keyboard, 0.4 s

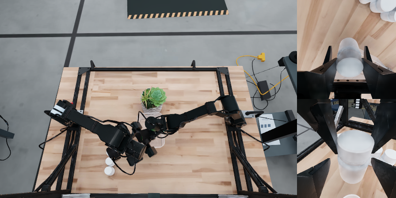R -86 917 160, -78 43 -47, -51 1 86, 67. L -88 877 161, 16 98 9, -52 1 86, 37. Camera 1045, -1 91 42, 100 1 0

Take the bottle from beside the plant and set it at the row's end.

R> d44 r2 w11 L> a32 f9 w9 q9 x12
